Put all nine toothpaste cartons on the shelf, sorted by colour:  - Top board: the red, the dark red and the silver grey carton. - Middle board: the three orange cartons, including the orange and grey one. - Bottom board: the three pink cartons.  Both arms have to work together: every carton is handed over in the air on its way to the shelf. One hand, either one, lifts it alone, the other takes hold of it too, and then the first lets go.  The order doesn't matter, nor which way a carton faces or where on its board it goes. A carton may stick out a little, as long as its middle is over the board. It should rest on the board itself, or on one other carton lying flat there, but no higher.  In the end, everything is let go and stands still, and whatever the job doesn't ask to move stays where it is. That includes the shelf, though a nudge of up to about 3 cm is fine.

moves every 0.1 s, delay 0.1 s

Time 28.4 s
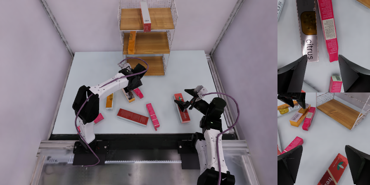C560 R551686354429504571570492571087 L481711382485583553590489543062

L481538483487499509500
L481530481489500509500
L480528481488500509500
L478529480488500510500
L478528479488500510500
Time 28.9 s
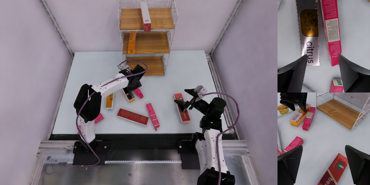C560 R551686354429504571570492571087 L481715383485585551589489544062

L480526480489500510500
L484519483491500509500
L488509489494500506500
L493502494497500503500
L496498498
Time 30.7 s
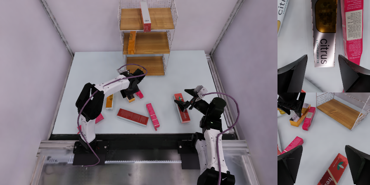C560 R551686354429505570569493572087 L476722377477588542589501545062

R439510500498471502495 L497517510
R428510500498466503492 L497522510
R427507501499466503495 L497527510
R443493503504474504495 L498529510
R456478506510480505500 L498528509
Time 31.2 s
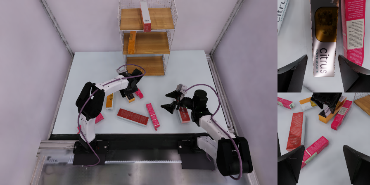C560 R527699351408513536537509592079 L474726380478588543589500546062

R475470507513488505500 L500521507
R487474505511493504500 L502514504
R492479501508496503500 L503509502499502500460
R494483500506497503500 L503508501499502500460
R495485500505497502500 L502507499498501500460
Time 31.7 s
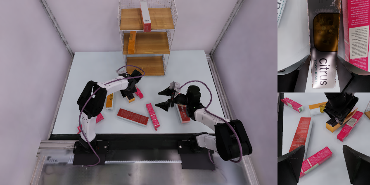C560 R520696353404508526526504596077 L474731382478587543589500546045

R495485500504497502500 L502507499498501500462
R495488500503498502500 L504499496498501500462
R497491500502499501500 L505491492498501500462
R499495500 L509472483498503500490
R500498500 L511453475498506500490
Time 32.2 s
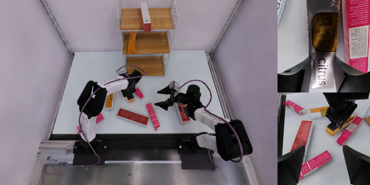C560 R519693353403506524524501597077 L474731382478587543589500546039

L508442468498519500490
L506434468501532497490
L500440474502542495490
R501502500 L493455474502549497490
R501502500 L495469480501553498490
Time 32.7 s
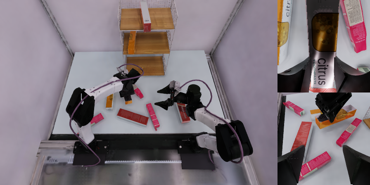C560 R519692353403505524524500597077 L473714371490589545598501520039

R500502500 L498476484501555498490
L501475489502555497490
L506473491504556496490
L510472492505557495490
L512473492505558494490
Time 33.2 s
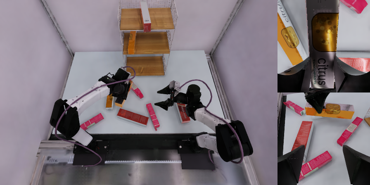C560 R519692353403506524524501597077 L468707364516590540592501461039

L514475491504558495490
L515475491503558495490
L520471493503558494490
L525469497503558493490
L529475499502557493490
